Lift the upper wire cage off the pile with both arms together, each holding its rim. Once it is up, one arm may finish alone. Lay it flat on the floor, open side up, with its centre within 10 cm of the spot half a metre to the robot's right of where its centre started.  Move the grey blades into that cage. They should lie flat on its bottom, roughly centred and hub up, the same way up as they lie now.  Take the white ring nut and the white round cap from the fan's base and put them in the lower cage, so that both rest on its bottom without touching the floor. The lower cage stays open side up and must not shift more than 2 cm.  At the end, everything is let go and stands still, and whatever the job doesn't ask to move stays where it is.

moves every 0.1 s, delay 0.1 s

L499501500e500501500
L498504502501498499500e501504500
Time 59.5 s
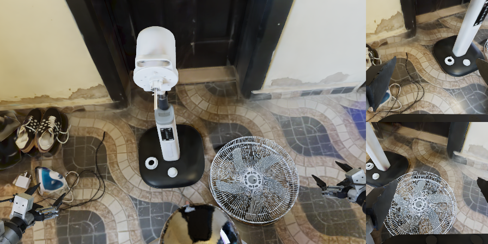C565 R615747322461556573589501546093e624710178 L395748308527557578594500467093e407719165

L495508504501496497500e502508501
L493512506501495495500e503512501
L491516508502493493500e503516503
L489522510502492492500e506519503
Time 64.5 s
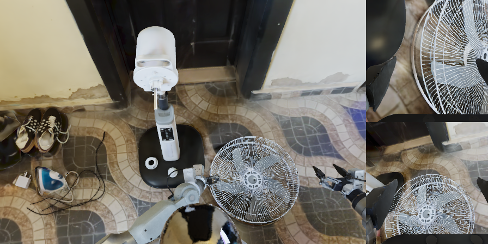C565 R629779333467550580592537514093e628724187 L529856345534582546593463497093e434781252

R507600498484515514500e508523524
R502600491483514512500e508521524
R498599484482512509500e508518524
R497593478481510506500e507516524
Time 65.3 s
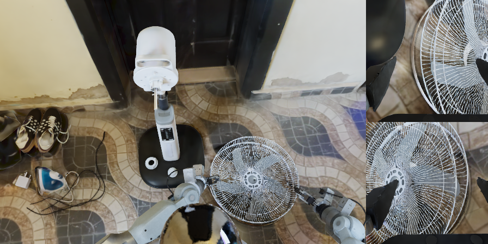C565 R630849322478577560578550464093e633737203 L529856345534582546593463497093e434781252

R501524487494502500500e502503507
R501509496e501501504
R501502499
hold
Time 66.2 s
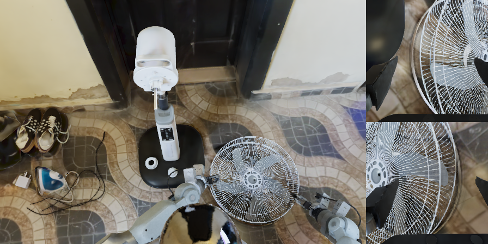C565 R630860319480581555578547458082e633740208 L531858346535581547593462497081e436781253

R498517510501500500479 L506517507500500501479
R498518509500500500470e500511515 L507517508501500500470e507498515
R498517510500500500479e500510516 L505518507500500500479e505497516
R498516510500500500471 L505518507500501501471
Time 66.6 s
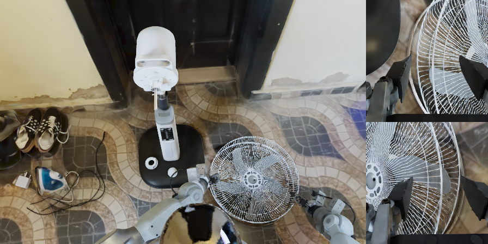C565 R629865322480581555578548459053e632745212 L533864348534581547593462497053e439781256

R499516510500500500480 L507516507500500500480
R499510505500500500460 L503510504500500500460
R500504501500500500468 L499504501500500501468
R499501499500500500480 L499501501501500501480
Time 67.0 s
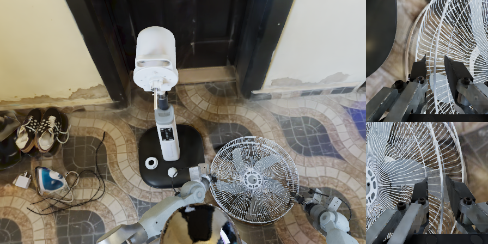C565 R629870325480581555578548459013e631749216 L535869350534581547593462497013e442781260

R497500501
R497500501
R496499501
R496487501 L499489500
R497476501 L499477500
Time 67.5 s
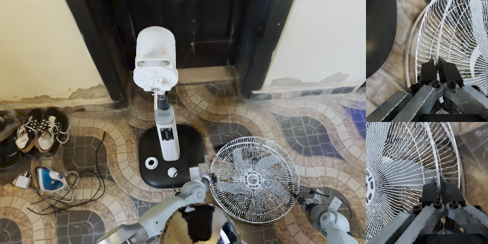C565 R629870324480581555578547458005e631748215 L535868350534581547593463497005e442781260

R498466503 L500467501e486495506
R498462505 L500464502e485494509
R498461505e515470494 L501463502
R499461504e516468496 L501462502
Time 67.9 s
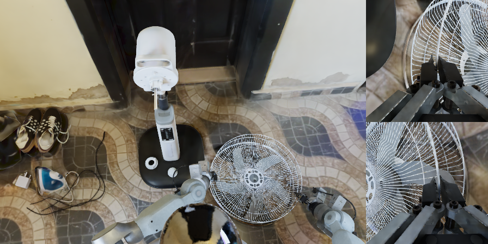C565 R629857324480581555577547458005e635739212 L535855350534582547593463497005e437779261

R498464504 L501465502
R498465504 L500467502
R498478504 L500480501
R498490504 L500491502e495496506
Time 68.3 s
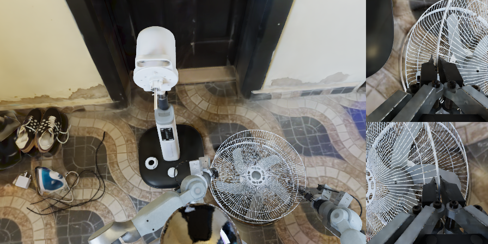C565 R629845324480581555578547458005e639731210 L535844351534581547593463497005e435778262

R498497502 Le496497505
R499497502
R499497503
R499498503
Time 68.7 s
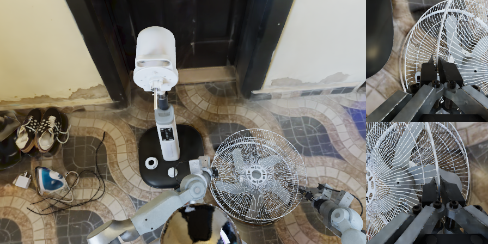C565 R629845324480581555578547459005e639730210 L535843351534581547593463497005e434778263

R499498502
R499498502
R499499502
hold
L500500499500500500526
L500500498500500500526
L500498498500500500522
R503501499 L499498497499500500508
R503501499 L496493494499501500518e491496503
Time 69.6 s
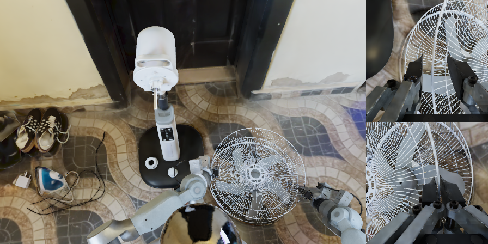C565 R628844325479581556578548459006e639730210 L535842350534581547593463497030e433777263

R503501499 L494488492500500500517e487495502
R503501499 L492481491501500500537
R502501499 L494478488500501499528
L493480488500501499536
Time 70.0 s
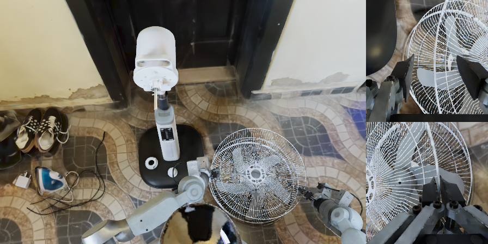C565 R628845325479581555578548459006e639730210 L532837347533581547593464497058e430776263

L494482490500500499523
L498490493500500499514
L500496498
hold
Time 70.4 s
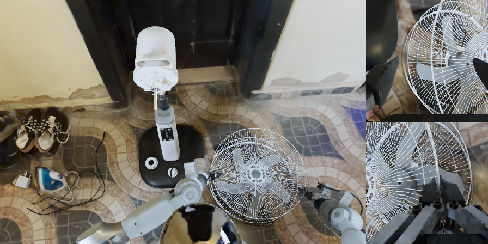C565 R628845325480581555578548459006e639730209 L531832344534581547593463497087e427776261

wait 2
R511501491500505500496
R523502481500510500496
R528503475499514500496
R528502475499514500496
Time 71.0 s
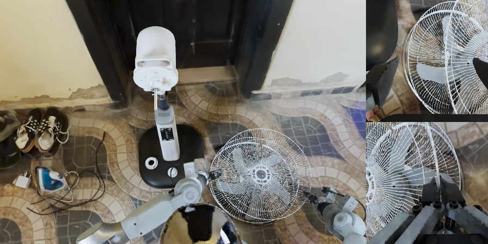C565 R636846319487581557572547449006e637729205 L531832344534581547593463497087e427776261

R521500483500510500496
R521500482500511500496
R524501479500514500496
R519502483500511499496
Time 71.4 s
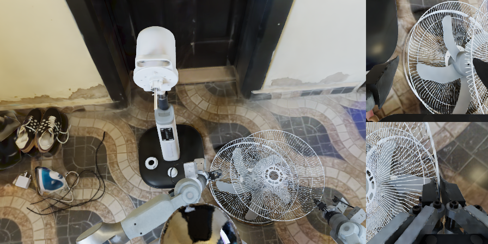C565 R647846310498582558563546437006e633729197 L531832344534581547593463497087e426776261

R518502484500511500496
R522501482501513500496
R518501486500510500496
R517504484500511500496
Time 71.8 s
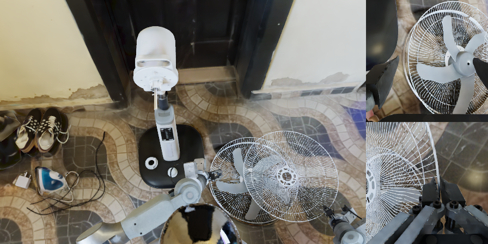C565 R654848304507582557553546428006e629731191 L531832344534581547593463497087e426776261

R522503483501514500496
R526505479500517500496
R526506481500517500496
R525505485501516500496
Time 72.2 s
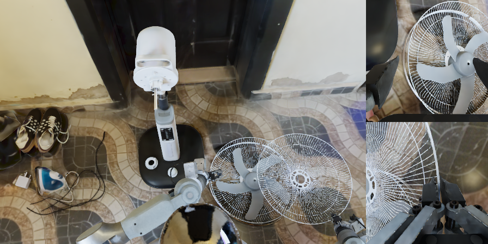C565 R662850297518582555538545420006e624733188 L531832344534581547593463497087e426776261

R524505486501516500496
R524505487500517500496
R524505489500517500496
R523505492501517500496
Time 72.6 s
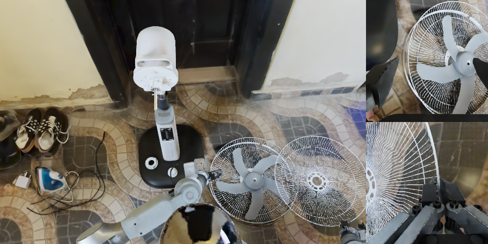C565 R673853290531582548516545412006e619739186 L531832344534581547593463497087e426776261

R523505493501517500496
R522505494501516500496
R523505496501516500496
R521508499501517500496
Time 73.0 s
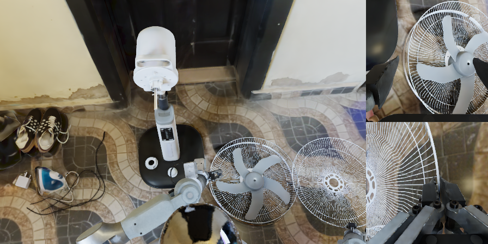C565 R681855286541582540497545411006e616745188 L531832344534581547593463497087e426776261

R518511500501518500496
R513518502501513500496
R511524502500507500496
R509529501500504500496
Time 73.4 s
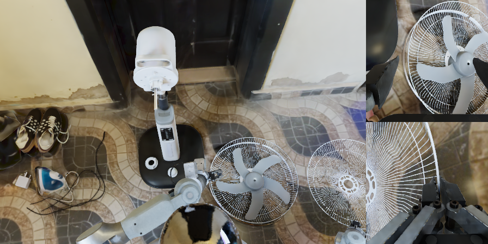C565 R688861286548582532479546414006e614754194 L531832344534581547593463497087e426776261

R508532501500503500496
R505534501500502500496
R504534500499502500496
R502529500
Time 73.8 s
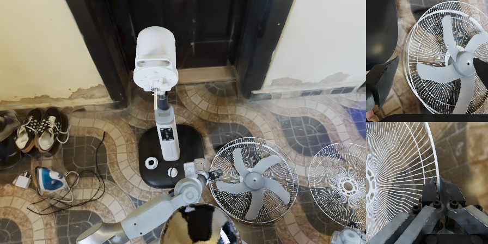C565 R690873286550582530475546415006e612760201 L531832344534581547593463497087e426776261

R501523501500501500496
R501517501
R500514501
R500507502500500500526
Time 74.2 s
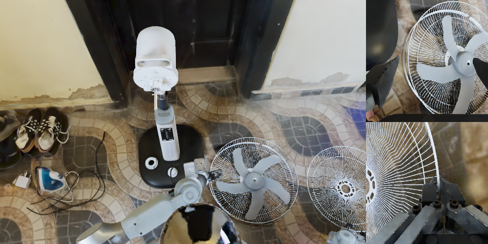C565 R691882286550582529474546415006e611764207 L531832344534581547593463497087e426776261

R499501502500500500526
R498498501500500500521
R497498499500499500507
R490490494499499500511
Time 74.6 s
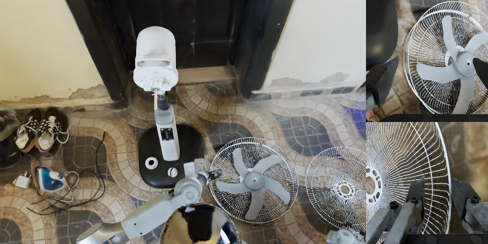C565 R691882287551581529474547416030e611764207 L531832344534581547593463497087e426776261

R484481491499500500510
R477471494500500501516
R474465498500499501511
R472459503500498500514
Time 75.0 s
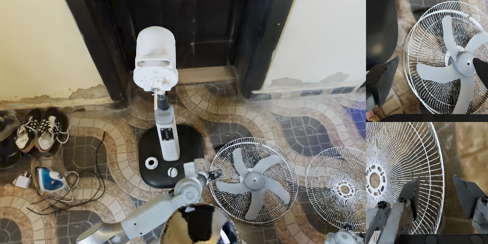C565 R686873284551581528473546416044e610761199 L531832344534581547593463497087e426776261

R470456507500499500509
R468455509500499500512
R468454510501498500508
R469455508500498501512
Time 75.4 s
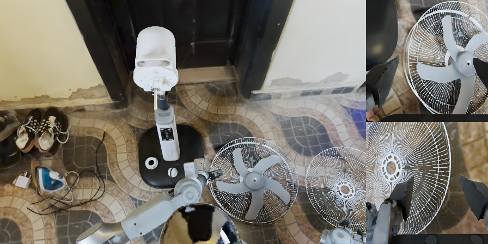C565 R673853286551581529474547416059e609753188 L531832344534581547593463497087e426776261

R470455507500499501509
R470454509500499500512
R469455508500499500509
R473462507500499500510
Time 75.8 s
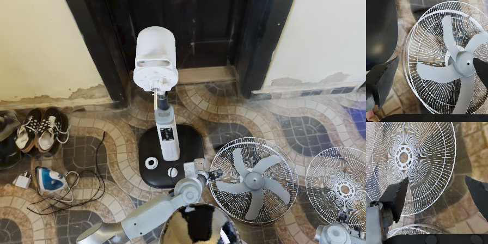C565 R664838287550582528473546415071e609748183 L531832344534581547593463497087e426776261

R478467507500499500506
R487482503
R494494501
R499502498
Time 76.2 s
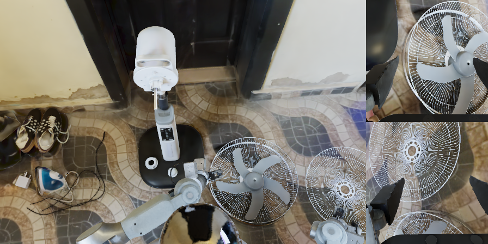C565 R657827289550581529474547416078e610745181 L531832344534581547593463497087e426776261

R499502498
R499502498
R499502498
R499502498
R499501499
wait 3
R496503503500498500500e500501500
R487509512499493500500e501505505
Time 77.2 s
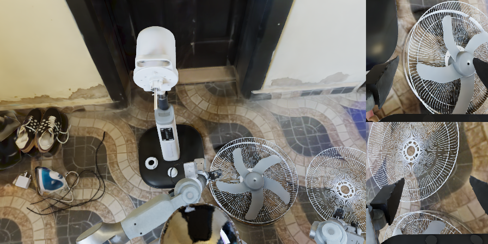C565 R656828289550582529474546415078e610745182 L531832344534581547593463497087e426776261

R474518525497486501500e504511512
R460525537496480501500e508516520
R449530545495474500500e510519526
R437533549493469500500e512521532
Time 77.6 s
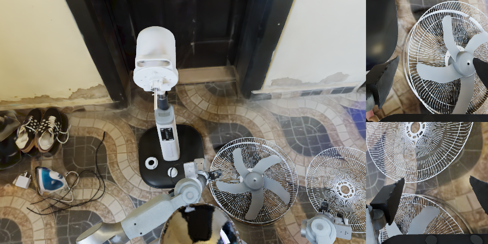C565 R645835299543583535495541409078e612749187 L531832344534581547593463497087e426776261

R430534549492465498500e513522537
R426533546491462496500e514520541
R426532539490459494500e514518543
R431529532490458491500e514515545
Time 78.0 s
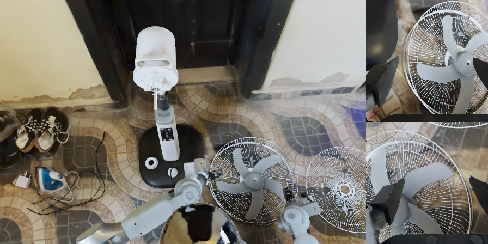C565 R613850319525587543551526418078e617757204 L531832344534581547593463497087e426776261

R439528524490459489500e514512545
R449526516489461487500e513508544
R463522511490464485500e512505542
R475518507491468485500e511502537
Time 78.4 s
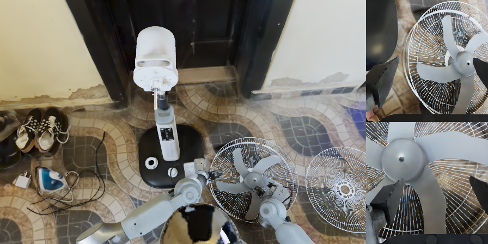C565 R592860325517589542590503457078e622761220 L531832344534581547593463497087e426776261

R486516503492472485500e509499532
R493512502494477487500e508498526
R498508501495484490500e506498519
R500504501497491494500e503499512
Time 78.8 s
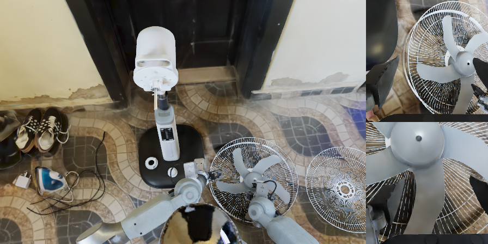C565 R589865326520589540598484487078e624761230 L531832344534581547593463497087e426776261

R500501503499496498500e501500505
hold
R500499502
R501499502
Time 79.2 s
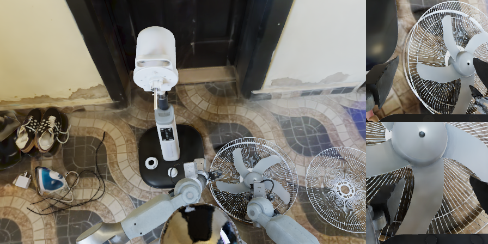C565 R589866326521590539598480493078e625761233 L531832344534581547593463497087e426776261

R501499502
R500499502
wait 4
R501511501
R501522501
R503530499
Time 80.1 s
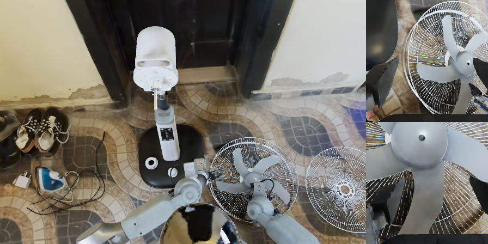C565 R589869327521589540598481493078e624762234 L531832344534581547593463497087e426776261

R503531499e496505512
R504526501e498503514
R504521503
R505518504
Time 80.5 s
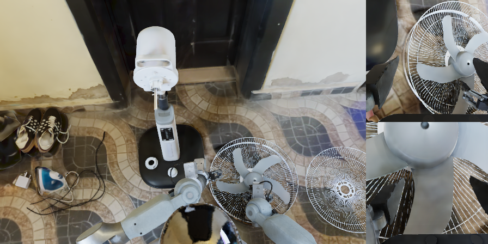C565 R590879328521589540598481493078e621764237 L531832344534581547593463497087e426776261

R504517505
R505516505
R504516506
R503511503500499499460
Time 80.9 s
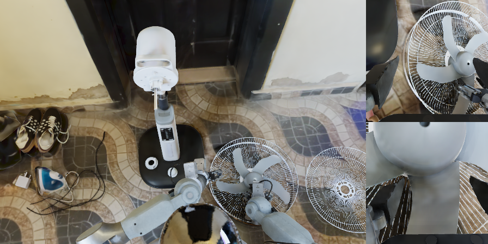C565 R591884331521589540598481493078e619766240 L531832344534581547593463497087e426776261

R502505500500499499460
R501501498500500500460
R500500499500500500460
R500500499500500500460
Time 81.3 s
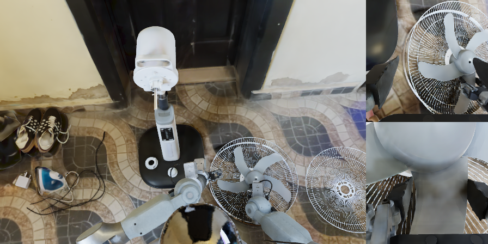C565 R592886331521589540598480493058e619767241 L531832344534581547593463497087e426776261

R500501499500500500460
R500493499
R500485499
R499480501e512489501
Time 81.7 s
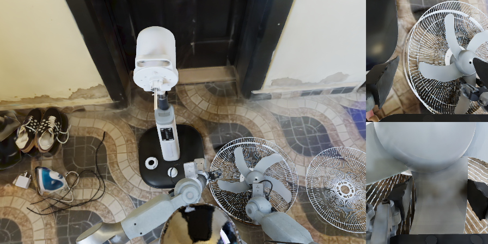C565 R592885330521589540598480493058e619766241 L531832344534581547593463497087e426776261

R498479503e512489503
R498486503
R497493503
R498498501
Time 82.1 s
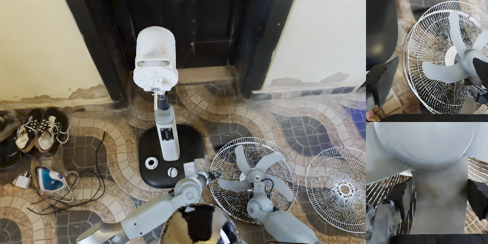C565 R592879331521589540598480493058e623763241 L531832344534581547593463497087e426776261

hold
hold
R500484501 L489504503
R500470501 L478508507
R499475504 L480507506
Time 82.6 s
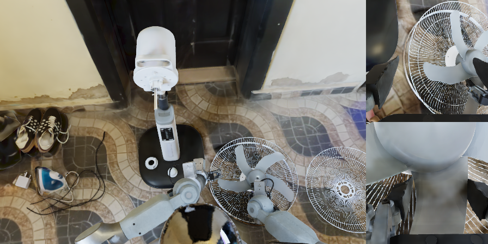C565 R593874330522589540598479493058e625761240 L526833345535581547593462496087e424775261

R505477502501501501490 L481507506
R514474497500503501490e518480500 L478509507
R514478500e516482504 L478508507
R517488502501504499490 L479508507
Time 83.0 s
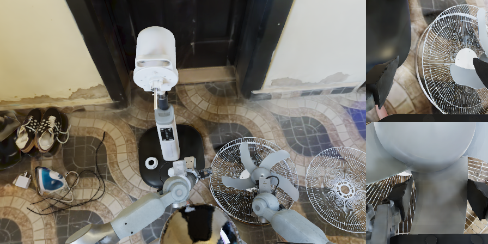C565 R596866330522589539598480491058e630756239 L519836348534581548593463496087e418772259

R524497497500508500490 L478509507
R536498497500509500490 L466513512
R539499497500509499490 L467513511
R538500496500509499490 L468512511
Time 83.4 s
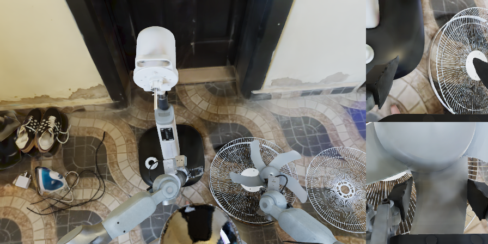C565 R607864329526589537596480480058e633751239 L508840351535581547592462496087e411769258

R536501496500509500490 L467512512e482486503
R537501496500509500490 L468512512e483486504
R538500497501509499490 L467513512
R538500496501509499490 L469515510
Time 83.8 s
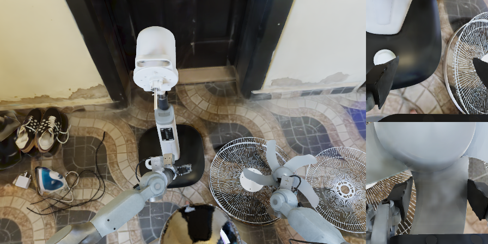C565 R619864328529590534593481470058e636748238 L497844354535581547592462496087e405764258

R538500496500509499490 L468515511
R538500496500509499490 L468515512501503504500
R538500497500509499490 L469515512503506506500
R538501495500509500490 L470516511505510507500
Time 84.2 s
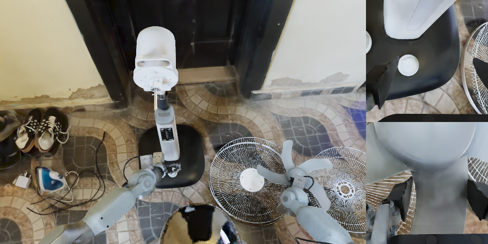C565 R634864327534589529588480457058e637745237 L484850359534581547594466491087e400760258

R538500496500510500490 L469519509505512509500e489484512
R539499496500510499490 L468520510505511510500e491484514
R539499496500509499490 L470519511505511509500
R539500496501509499490 L470520510505512509500
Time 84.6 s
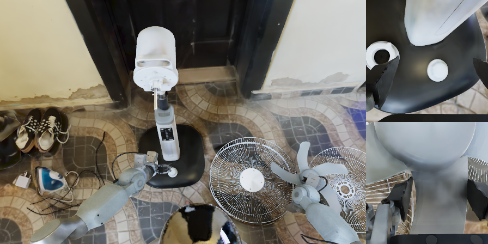C565 R648864325537590524582481447058e638743237 L473857362533582547594478473087e397755262

R539500496500509499490 L468520511506512509500
R538500495500509499490 L469520510506511509500
R539499497500509499490 L469521510505511509500
R539499497501509499490 L472519509504510508500
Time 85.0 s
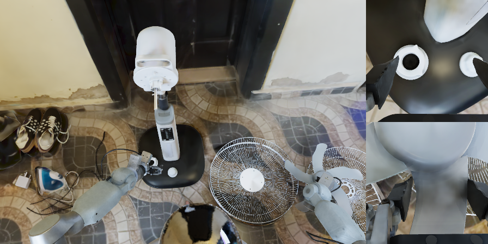C565 R662865324540590520575480437058e639743238 L462865365531582548589493455087e397753265

R539499497501510499490 L474517510504509508500
R538499496500510500490 L486510505503505504500
R538499497500509500490 L495503502
R538499497500509499490
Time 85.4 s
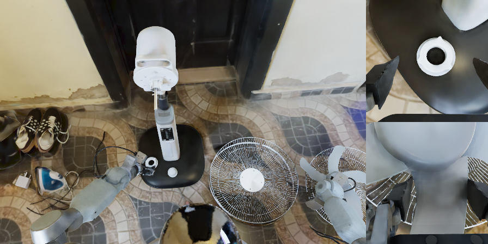C565 R676865323542589515567480428058e638744240 L455869367530582549586500448087e397752267

R538500495500510499490
R536504496501511500490
R536507496500511500490
R527518496500507500490
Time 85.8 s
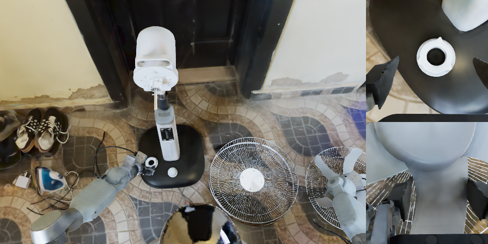C565 R687866322544589510558480421058e637746243 L455869367530582549586500448087e397752267

R519527497500503499490
R509534494
R504535496
R503528497
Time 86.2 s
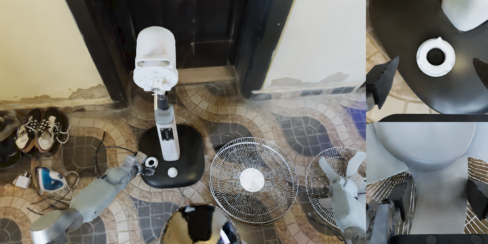C565 R693876322544589509555480419058e631753250 L455869367530582549586500448087e397752267

R503522497
R504516497
R504513498
R503506498500501500521
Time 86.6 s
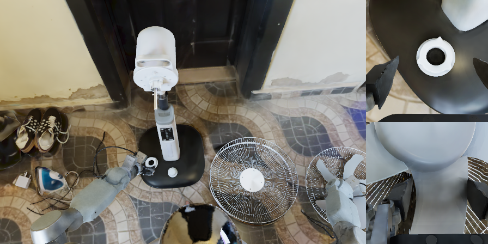C565 R693885321544589508555480419058e626758256 L455869367530582549586500448087e397752267

R502501498500501500521
R501497499500501500519
R499497499500500500508
R493488498
